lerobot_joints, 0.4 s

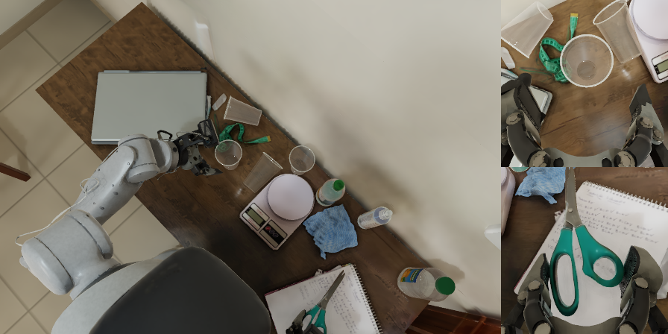R joints -149 -68 89 -134 -72 12 4, 228 -238 97, 86 8 -51, 5 -100 -9, 86. L joints 107 -72 -107 -129 58 -26 -61, 356 283 152, 64 -30 -71, -42 -91 0, 105. Camera 212 -5 1251, 17 17 -97, 70 -71 0
{"right_j1.pos": -149.2, "right_j2.pos": -68.4, "right_j3.pos": 88.5, "right_j4.pos": -134.0, "right_j5.pos": -72.1, "right_j6.pos": 12.0, "right_j7.pos": 3.7, "right_grip.pos": 72, "left_j1.pos": 107.3, "left_j2.pos": -72.3, "left_j3.pos": -106.9, "left_j4.pos": -128.6, "left_j5.pos": 57.5, "left_j6.pos": -26.0, "left_j7.pos": -61.2, "left_grip.pos": 87}

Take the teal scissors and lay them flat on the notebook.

{"right_j1.pos": -149.4, "right_j2.pos": -70.1, "right_j3.pos": 87.3, "right_j4.pos": -132.8, "right_j5.pos": -75.4, "right_j6.pos": 15.1, "right_j7.pos": 2.5, "right_grip.pos": 62, "left_j1.pos": 107.3, "left_j2.pos": -72.4, "left_j3.pos": -106.9, "left_j4.pos": -128.7, "left_j5.pos": 57.5, "left_j6.pos": -26.0, "left_j7.pos": -61.2, "left_grip.pos": 88}
